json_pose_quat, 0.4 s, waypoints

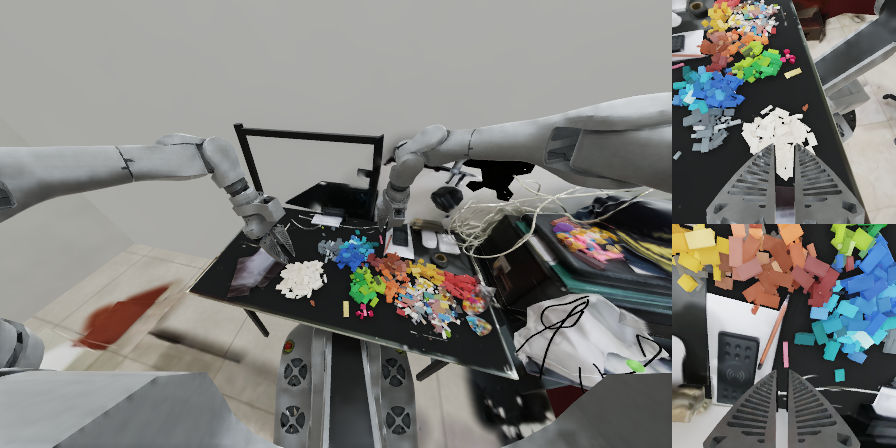R 462 -168 62, 23 -1 -97, 4 100 0, 12. L 270 186 120, -18 -38 -91, -91 42 0, 25. Base. Camera -107 25 597, 75 1 -67, 0 -100 -1
{"right": {"position": [0.462, -0.168, 0.062], "rotation": [0.115, 0.022, 0.993, -0.002], "gripper": 0.012}, "left": {"position": [0.270, 0.186, 0.120], "rotation": [0.182, 0.528, -0.822, 0.114], "gripper": 0.025}, "base": [0.000, 0.000, 0.000]}

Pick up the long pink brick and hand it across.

{"right": {"position": [0.473, -0.163, 0.053], "rotation": [0.115, 0.013, 0.993, 0.000], "gripper": 0.014}, "left": {"rotation": [0.182, 0.527, -0.822, 0.114]}, "base": [0.000, 0.000, -0.001]}
